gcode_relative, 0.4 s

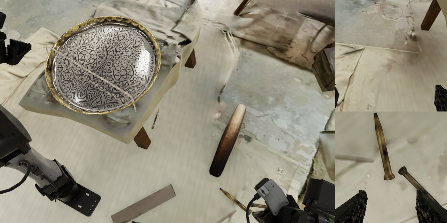R 196 -238 90, 17 38 -91, 88 -47 -3, 51. L 271 592 295, 82 2 -57, 2 -100 -2, 94. Camera -21 -51 846, 44 22 -87, 44 -90 0

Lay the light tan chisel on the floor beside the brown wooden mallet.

T1 G91 G1 X0.3 Y9.8 Z-19.4 A0.1 B0.2 C5.7 S49.7
